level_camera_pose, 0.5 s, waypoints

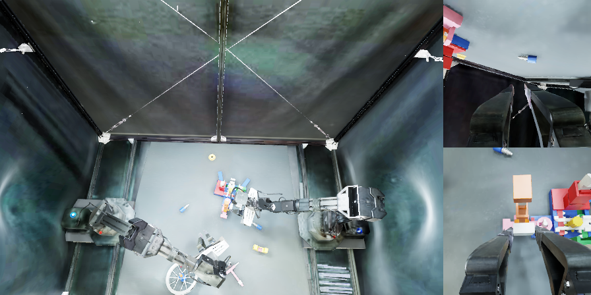R 79 1163 262, -71 68 16, 25 2 97, 23. L -46 1167 149, -29 61 74, -81 25 -53, 13. Camera 1269, 2 90 43, 100 -3 0
R520791315429568516525502597023 L488792287471561574419525447013

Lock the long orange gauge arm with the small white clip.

R518795315431570516524502597000
